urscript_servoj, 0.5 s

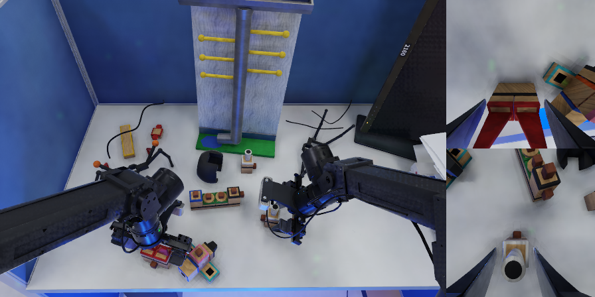R joints 12 104 64 -33 -27 -61, 346 -146 33, 11 49 -86, 97 -23 0, 57. L joints -35 103 69 -55 -2 -14, 265 135 40, 0 0 -100, -35 -94 0, 87. Camera -2 2 703, 65 -3 -76, -3 -100 1
servoj([0.2015, 1.8068, 1.1120, -0.5721, -0.4631, -1.0567]) # right
rq_move(90) # right
servoj([-0.6119, 1.8049, 1.2053, -0.9685, -0.0368, -0.2374]) # left
rq_move(1) # left

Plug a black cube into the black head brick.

servoj([0.2196, 1.8429, 1.1020, -0.5121, -0.4488, -1.0265]) # right
rq_move(89) # right
servoj([-0.6085, 1.8279, 1.1719, -0.9107, -0.0323, -0.2326]) # left
